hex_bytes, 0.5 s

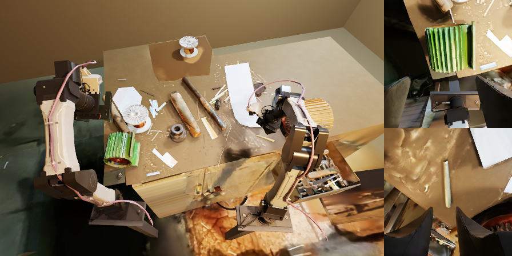R 369 825 520, -21 97 15, 43 -5 90, 30. L -354 609 437, 2 89 45, 100 -1 -3, 87. Camera 1064, 0 84 54, 100 0 0

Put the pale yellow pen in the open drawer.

7BE849803818814799A8F800800800800800800000
